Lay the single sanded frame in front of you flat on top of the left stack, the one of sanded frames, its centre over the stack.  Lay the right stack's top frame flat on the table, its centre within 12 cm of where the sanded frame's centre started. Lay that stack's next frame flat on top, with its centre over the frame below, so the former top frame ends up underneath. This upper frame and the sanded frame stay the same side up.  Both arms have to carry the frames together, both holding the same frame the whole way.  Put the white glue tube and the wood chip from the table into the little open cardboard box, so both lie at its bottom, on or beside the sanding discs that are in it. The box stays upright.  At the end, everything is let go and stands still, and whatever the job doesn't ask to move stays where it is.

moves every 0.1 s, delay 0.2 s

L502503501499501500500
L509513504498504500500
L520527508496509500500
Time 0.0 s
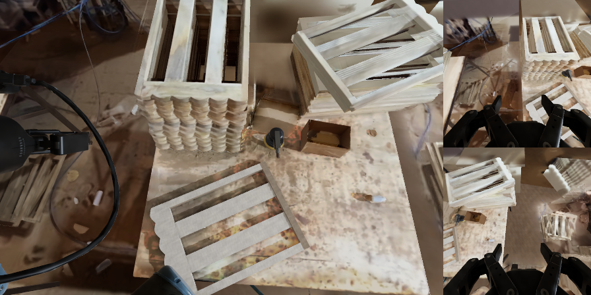C566 R680605284502588547600500497087 L429601302503586552600502493087

L533542512493513500500
L545555512491518501500
L557566509489521502500
L567575502488524503500
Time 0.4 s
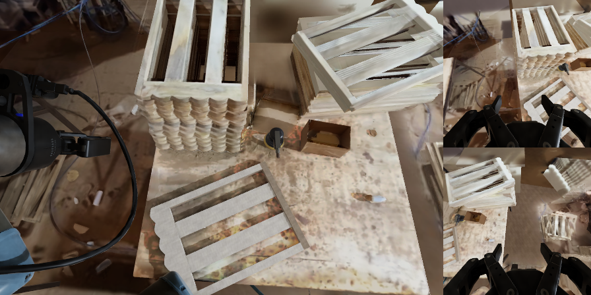C566 R680605284502588547600500497087 L438611305508588546598501481087

L576581492487526504500
L581586480487527505500
L582587467488528507500
L578585455489529508500
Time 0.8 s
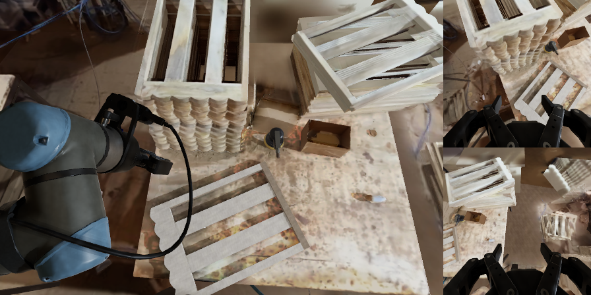C566 R680605284502588547600500497087 L462639303516595528588500452087

L570581444490528509500
L559574437491527510500
L547566435493525510500
L535556439494522509500
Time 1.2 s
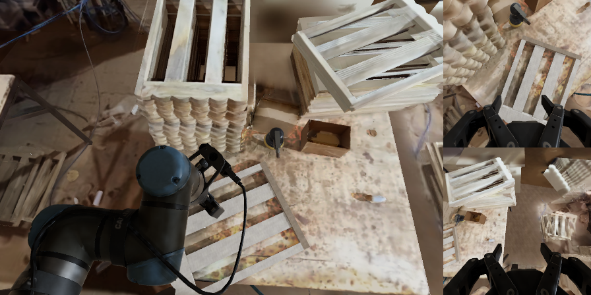C566 R680605284502588547600500497087 L489669286512599510565499424087

L525545447496519507500
L516533459497514506500
L508520474498509504500
L503509489499503502500
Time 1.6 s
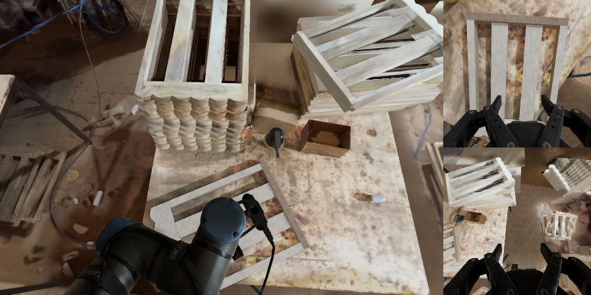C566 R680605284502588547600500497087 L501689264502600501543500410087

L500502497
hold
hold
hold
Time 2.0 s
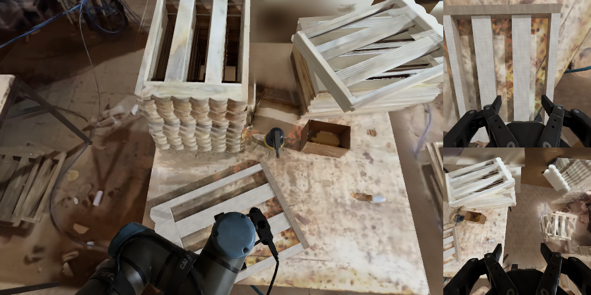C566 R680605284502588547600500497087 L502693260500600500538500408087

R495502504500498500500
R480510513499492500500
R457521527499483500500
R432534537498474500500
R410545540498467500500
R390556535498460500500
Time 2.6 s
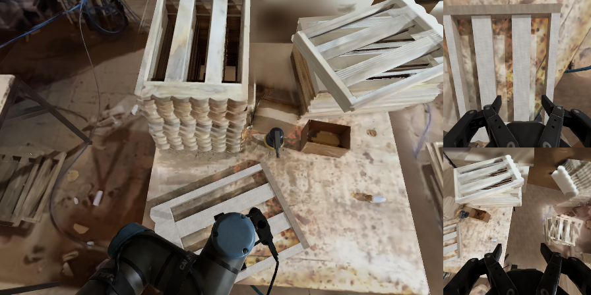C566 R670610291495589546600500510087 L502692260500600500538500408087

R375565525498455501500
R365573509499451502500
R362579490499449503500
R412552486500467502500
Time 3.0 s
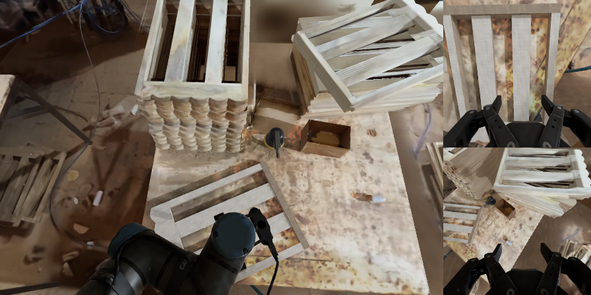C566 R631630303473589536582501557087 L502692260500600500538500408087

R416553474500467502500
R411558459502463504500
R421553462501467503500
R433549453501469504500
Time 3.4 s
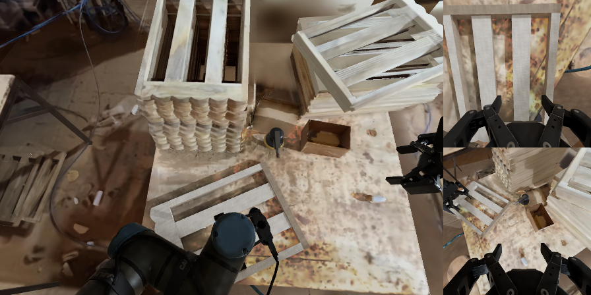C566 R594652298457588519546503589087 L502692260500600500538500408087

R436551443501467504500
R422567420501456507500
R441557423501462507500
R459546432501469506500
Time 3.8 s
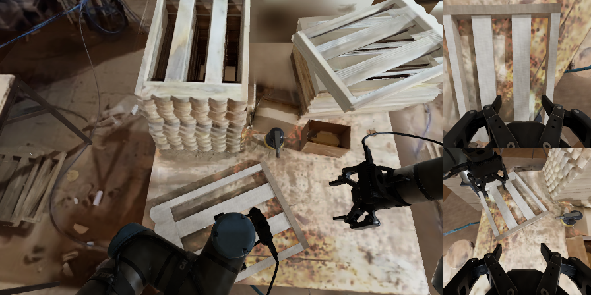C566 R565673280448585499501503600087 L502692260500600500538500408087

R473534446501477504500
R485520467500486503500
R494509485500494501500
R499502496
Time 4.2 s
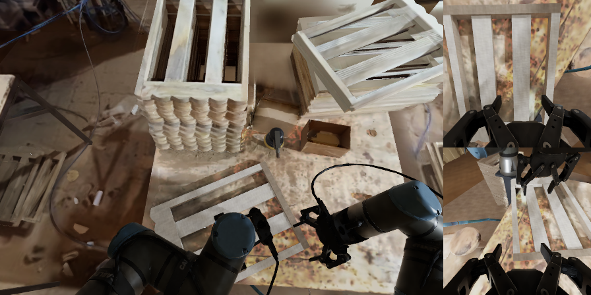C566 R549688258446582480465500594087 L502692260500600500538500408087

hold
hold
hold
R500505499500500501460 L501506500500500500485
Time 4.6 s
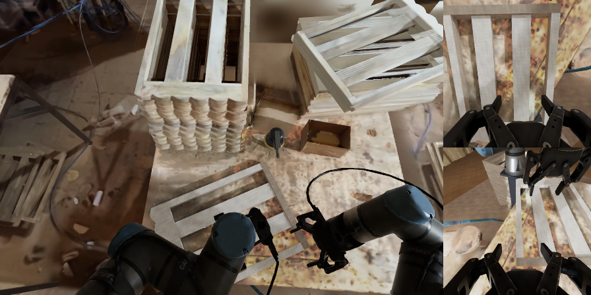C566 R549690255447582478462500593087 L502692260500600500538500408087

R500511499500500501460 L501511499500500500485
R500511499500500500460 L501510499500500500486
R500510499500500499473 L500509499
R500510499500500500488 L501510500
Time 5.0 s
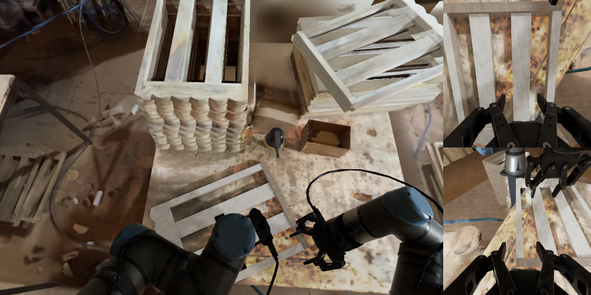C566 R549692255446581478462499592064 L502695259500600500538500408073

R500511499 L501511500
R501511499 L501510500
R501510500 L500509500
R500510500 L500509499
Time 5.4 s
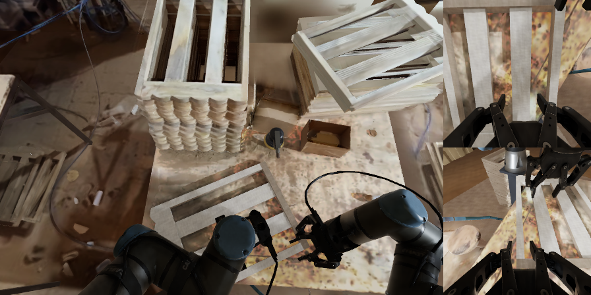C566 R549695255446581478462499592044 L503698259500600500538500408073

R500508500 L500508500
R500507500 L500507500
R501507500 L500507500
R501507500 L500506500
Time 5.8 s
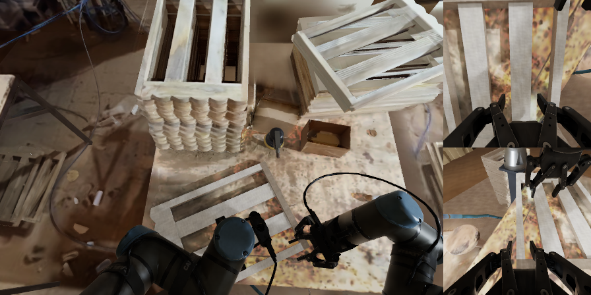C566 R549698255446581478462499592044 L503701259500600500538500408073

R501507500 L500506500
R500506500 L500505500
R500505500 L500504500
R500504500 L500503501
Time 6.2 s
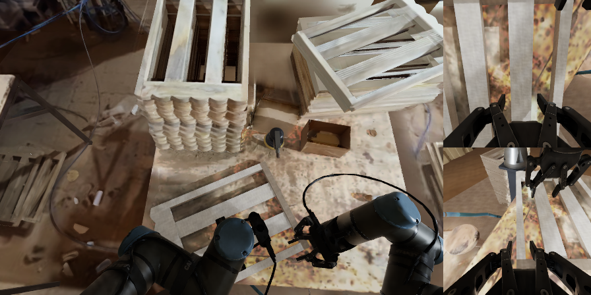C566 R549700255446581478462499592044 L503703259500600500538500408073

R500504500 L501503501
R500504500 L500504500
R501504500 L500503500
R501503500 L500503500
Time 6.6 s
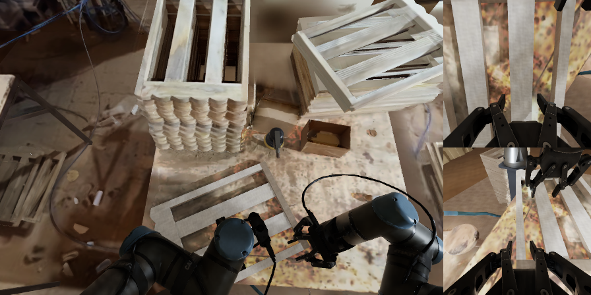C566 R549702255446581478462499592044 L503704259500600500538500408073

R501503500 L500503501
R500503500 L500503501
R500504500 L500503500
R500504500 L500503500
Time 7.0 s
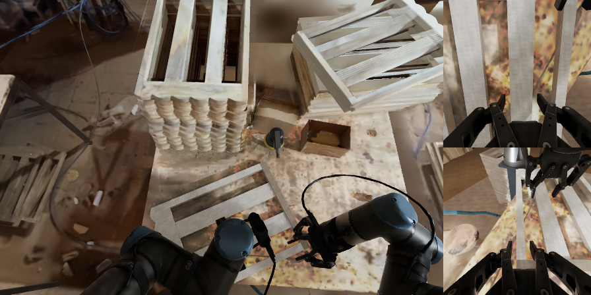C566 R549702255446581478462499592044 L503705259500600500538500408073

R500504500 L500503500
R501504500 L500503501
R501504500 L500503501
R501503500 L500503500
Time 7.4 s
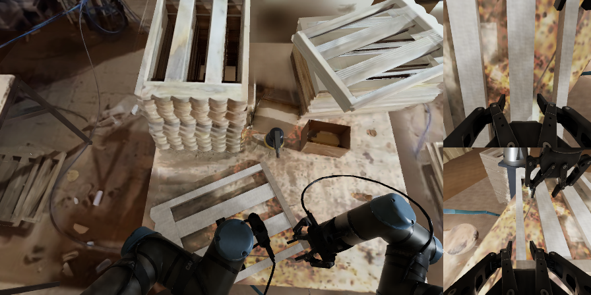C566 R549703255446581478462499592044 L503706259500600500538500408073

R500502500
hold
hold
hold
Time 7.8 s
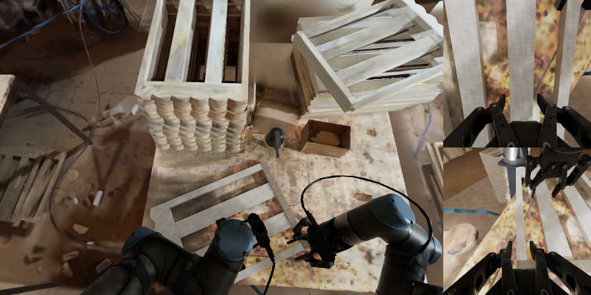C566 R549704255446581478462499592044 L503707259500600500538500408073

hold
R500499500500500500460 L500499501500500500460
R500498500500500500460 L500498501500500500460
R500496500500500500460 L500496500500500500460
R500495500500500500472 L500495501500500500460
R500490500500500500477 L500490501500500500460
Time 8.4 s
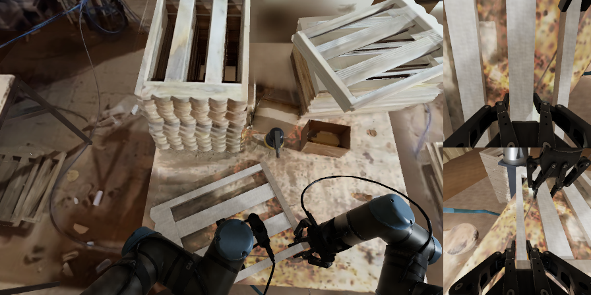C566 R549704255446581478462500592025 L503707259500600500538500408053

R500486501500500500477 L500487502500500500460
R499483501500500500477 L500483502501500500460
R499483502 L499483503
R499482502 L499482503
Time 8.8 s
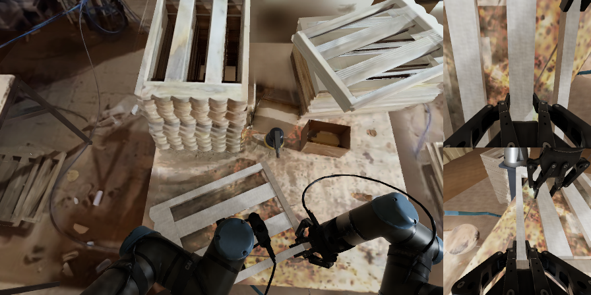C566 R549701254446581478462500592023 L503704259500600499538499408051

R499482502 L499482503
R498483503 L499483504
R498483503 L498483505
R498483504 L498483506
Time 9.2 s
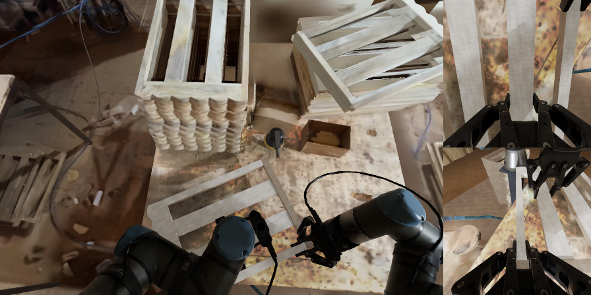C566 R549695255446581478462500592023 L502698259500600500538500408051

R498482503 L498482505500501500490
R498483503500501500490 L498482505
R498482502 L498482505
R497483503 L498483505500501500490
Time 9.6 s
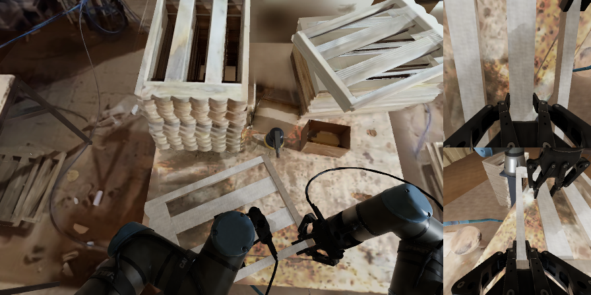C566 R548689256446581478462500593023 L502692260500600500538500407051

R497483503501501500490 L498483506
R497483503 L498483506501502500490
R498482502500502500490 L498482505
R497482502 L498482505
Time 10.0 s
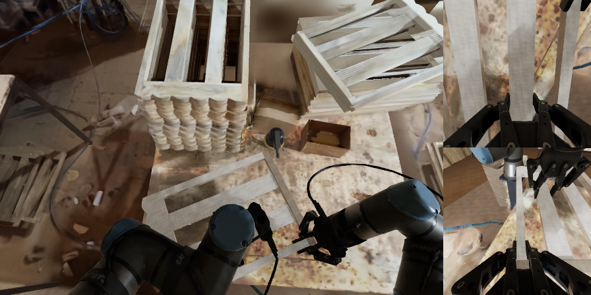C566 R547684257446581479463500593023 L501686262500600499536499407051

R497483502500502500490 L498483505500501500490
R497483502 L498483505
R497483502 L498482506500502499490
R497482501500501500490 L498482505
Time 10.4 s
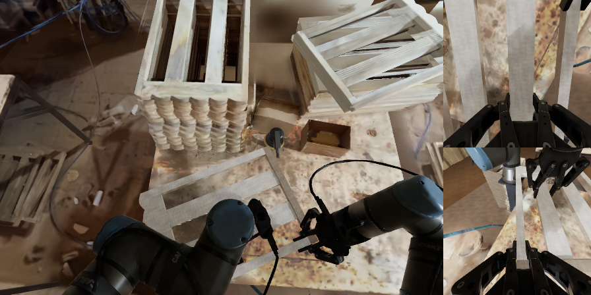C566 R546678258446581479465500594023 L500681263499600499535500406051

R497483501 L498483505
R497483501500502500490 L498483505501501500490
R497483502 L497482506
R497482502501502501490 L498482506501502500490
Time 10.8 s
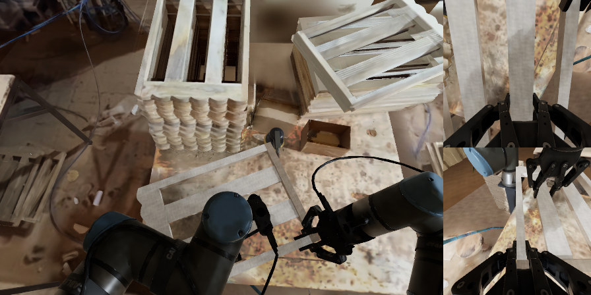C566 R546672258446582480466501594023 L500675264500600499533499406051

R497482502 L498482505
R497482501 L498482505
R497482502500501500490 L497482505500501500490
R497482502 L498482505
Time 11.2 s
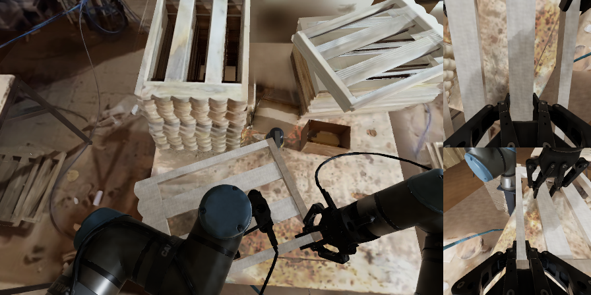C566 R545666259445581482468500595023 L499669266500600500532500405051

R497483501500502500490 L498483505500502500490
R497483501 L498482505
R497482501 L498482506
R497482502500501500490 L497482505501501500490
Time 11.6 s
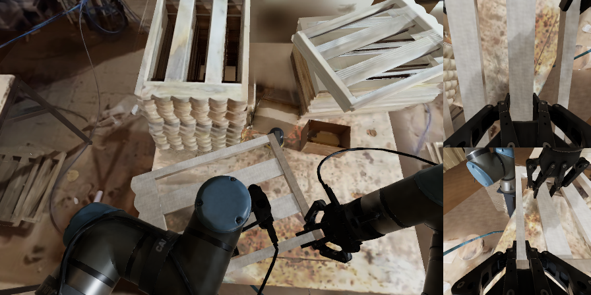C566 R544661259445581482470500595023 L498664267500600499530499405051

R497482502 L498482505
R497482502500502500490 L498482505501502500490
R497482502 L498482505
R497482502 L498482505
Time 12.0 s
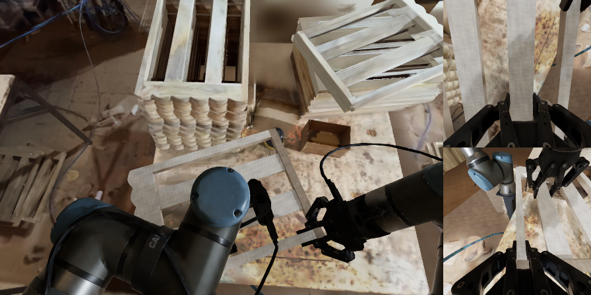C566 R543655260445581483471501596023 L498658269500600499529500404051

R497482502501501501490 L498482505500502500490
R497482501 L498482505
R497482501501502500490 L498482505
R497482502 L498483504501501500490
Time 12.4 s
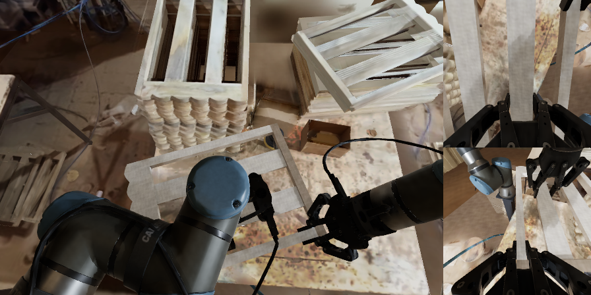C566 R542649261444581484473500596023 L497652270500600499527499404051

R497482502500502500490 L498483505
R497482502 L498482505501502499490
R497482501 L498482505
R497482501500501500490 L498482505
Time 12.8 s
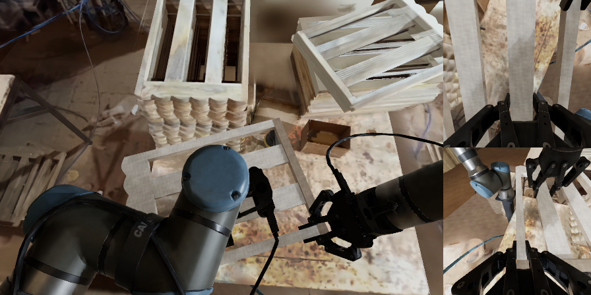C566 R541643261444582485475500597023 L496646271499600500525500403051

R497483502 L498482504500501500490
R497482502500502500490 L498482505
R497483502 L498482505500502500490
R497482502 L498483506
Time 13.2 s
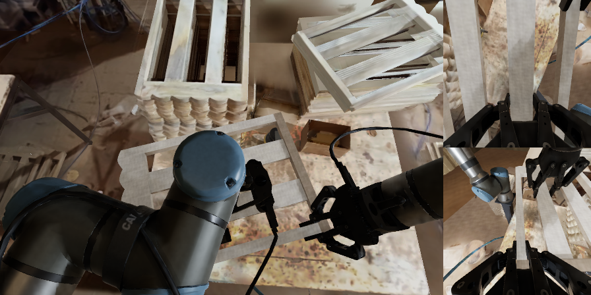C566 R540638262444582486476501597023 L495641273500600499524499403051

R497483502501501501490 L498483505
R497483504 L498484507501501500490
R496484505501502500490 L497484508
R495484506 L496485510501502500490
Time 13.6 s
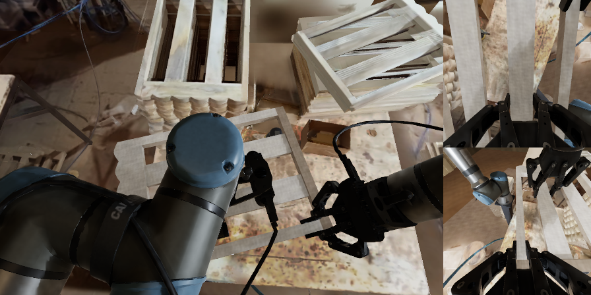C566 R539632263443581487478500597023 L495635275500600499522499403051

R495485506500502500490 L496485510
R495488508 L496487511500502500490
R495489510 L495489513
R494491512500501500490 L495490514500502500490
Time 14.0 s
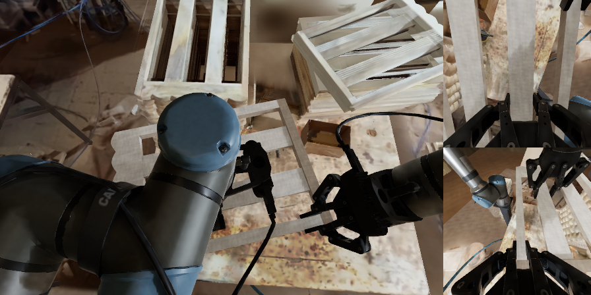C566 R538627265443582488480500598023 L493630278500600500520500402051

R494491511 L495490514
R494493512500502500490 L495492514
R494495513 L495494515500501500490
R494497514 L494496516
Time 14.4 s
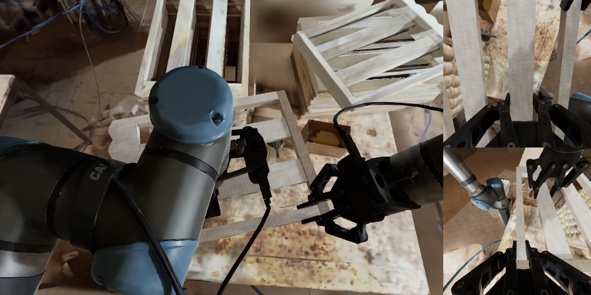C566 R536624269443581489481500598023 L492627282500600500519500402051

R494496514500501500490 L494496516501502499490
R494497513 L495497516
R494498513500502500490 L495497516
R494499514 L495498517500501500490
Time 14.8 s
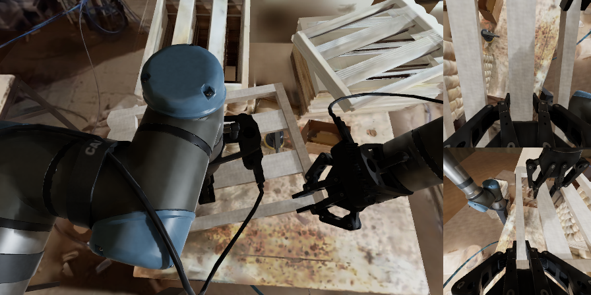C566 R534623274443581490483500598023 L490626288500600500517500401051

R494499514 L495498517
R494499514501501500490 L495498517500502500490
R494499513 L495498516
R494499514500502500490 L495498517
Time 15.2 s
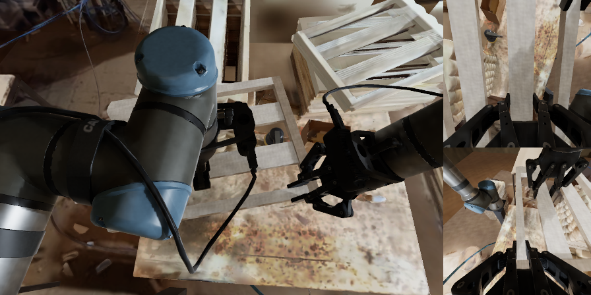C566 R532623279443582491484500599023 L488626294500600499516499401051

R495499515 L495498517501501500490
R495499514 L495498517
R495499514500501501490 L495498517501502500490
R495499514 L495498517
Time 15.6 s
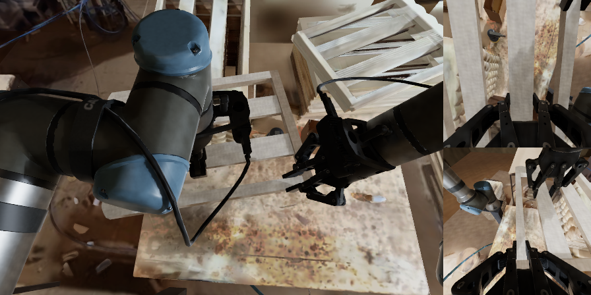C566 R530623284443582492486500599023 L487626299500600499514499401051

R495499514501502500490 L495498517
R495499514 L495498517500501500490
R495500514 L496498517501502500490
R495500514500501500490 L496498518
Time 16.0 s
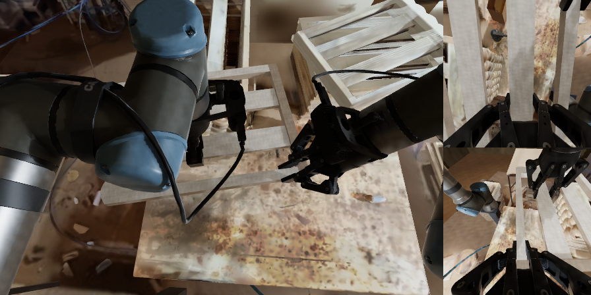C566 R528623289442581493488500599023 L485626305500600499512499401051

R495500514 L496498517
R495499515500502500490 L496498517500501500490
R495499514 L496498517
R495499514 L496498517500502500490
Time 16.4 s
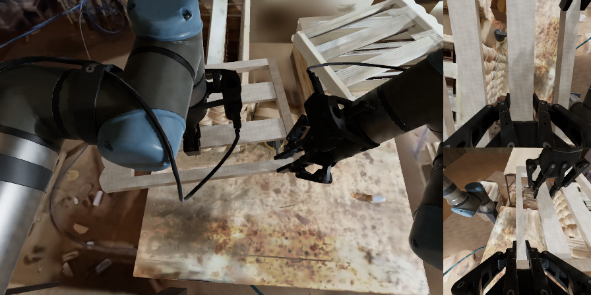C566 R527623294442582494489500599023 L484626311500600500511500401051

R495499514500501500490 L496498517
R495499514 L496498517
R496499515500502500490 L497498517501502500490
R496499514 L497498517
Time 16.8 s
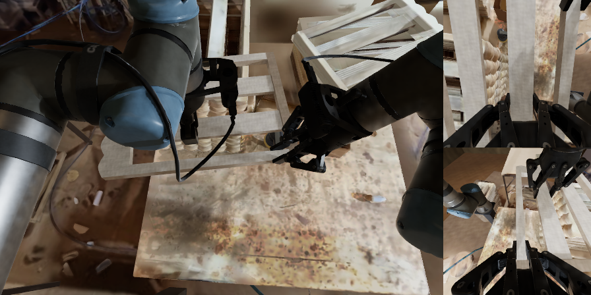C566 R525623299442582495491500600023 L483626317500600499509499400051

R496499514 L497498517
R496499515500501500490 L496498517500501500490
R495499514 L496498517
R496499514500502500490 L497498518500502500490
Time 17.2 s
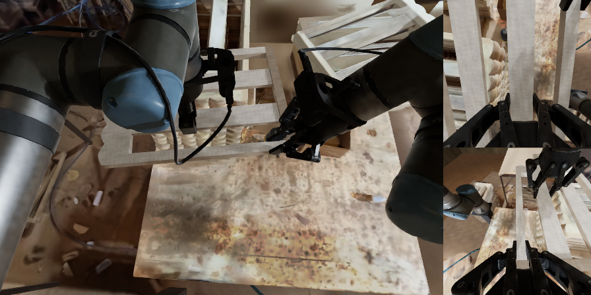C566 R524623304442582496493500600023 L482626322500600500507500400050

R496500514 L497499517
R496500514 L497498517
R496500515500501500490 L497498517501501499490
R496499514 L497498517
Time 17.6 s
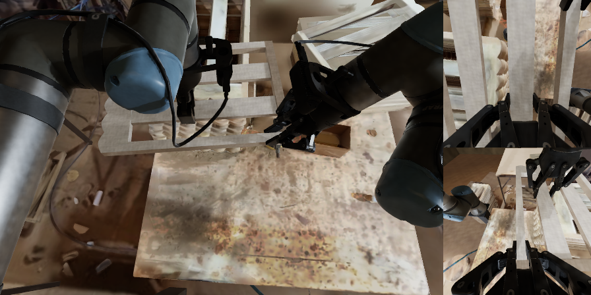C566 R523623309442582497494500600023 L481626328499600499505499400051

R496500514500502500490 L497498517501502499490
R497499514 L497498517
R497499515 L498498518500502500490
R497500515500501500490 L498498518
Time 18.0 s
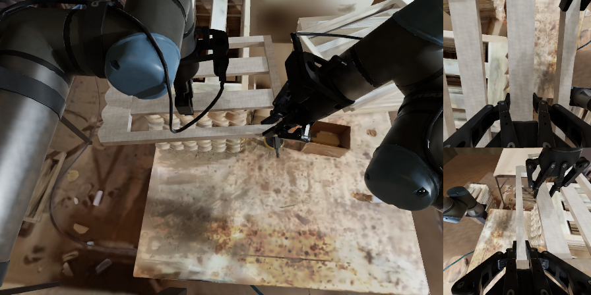C566 R521623314442582497496500600023 L480626334500600500504500400051

R496500515 L497498517
R497500514500502500490 L497498516501501500490
R497499514 L498498517
R497499514 L498498518501502500490
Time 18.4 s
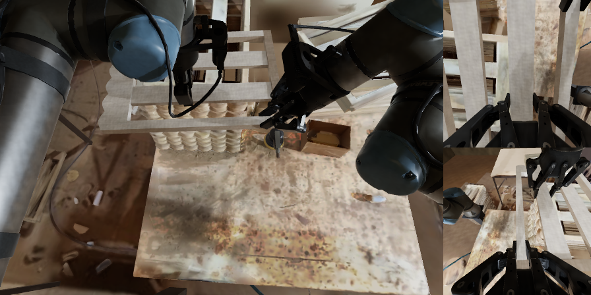C566 R520623320442582498497500600023 L479626340500600499502499400051

R497499515501501500490 L498498518
R497500514 L498498517500502500490
R498500515500502500490 L498498517
R497499515 L498498517
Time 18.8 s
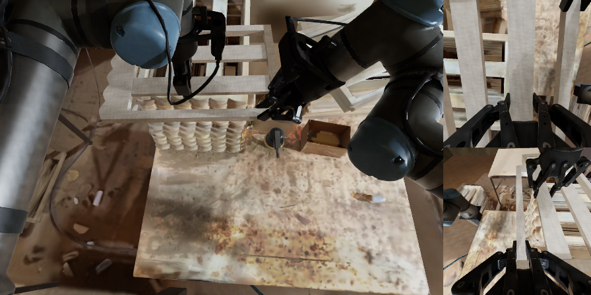C566 R520623325442582500499500600023 L479626346500600500501500400050

R497500515 L498499517500501500490
R497499514500501500490 L498499517
R497500514 L498499517500502500490
R498499514501502500490 L499498517
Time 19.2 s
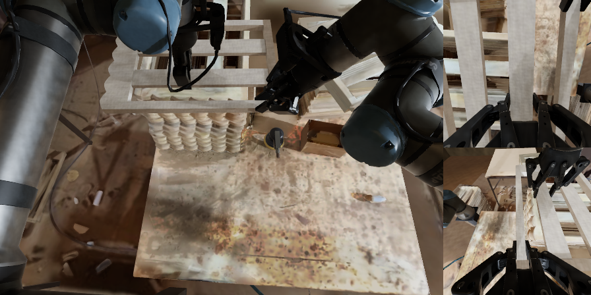C566 R519623330442582500501500600023 L478626352500600499499499400050

R498499515 L499498517501502500490
R498499515 L499498517
R498499515500501500490 L498498517501502500490
R498499515 L499498517
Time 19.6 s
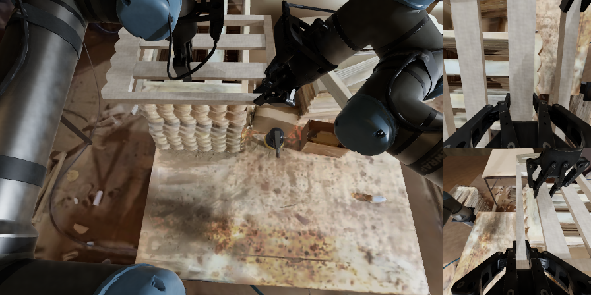C566 R518623335442582502503500600023 L478626358500600500497500400050

R498500514500502501490 L499499517
R498500515 L499499517500501500490
R498500515 L499499517
R498499515 L499498517500502500490
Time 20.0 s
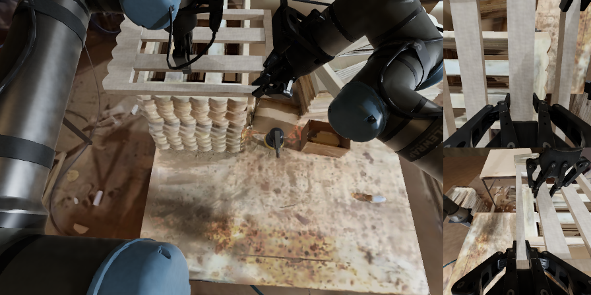C566 R518623341442581503505500600023 L478626364500600500496500400050

R499499515500501500490 L499498517
R499499515 L500498517
R499500516 L500498517
R499500515 L500499517
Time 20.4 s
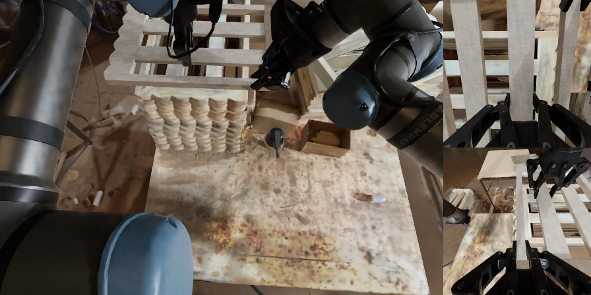C566 R517623346442581503506500600023 L478626370500600500494500400050

R499500514 L500499515500501500490
R499500509500501500490 L500499510
R500501508 L500500510
R500502509 L500501509
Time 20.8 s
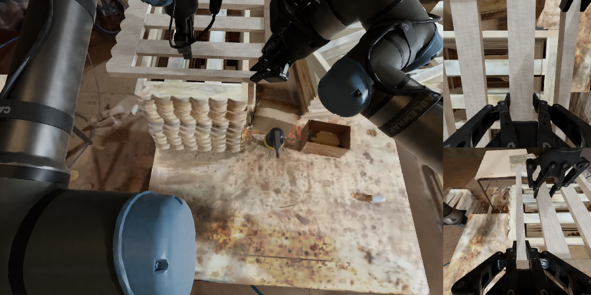C566 R517623351442581504506500600023 L478626376500600499493499400050

R501503511 L500502512
R500502510 L500501510
R500502509 L500501509
R500502508 L500501508
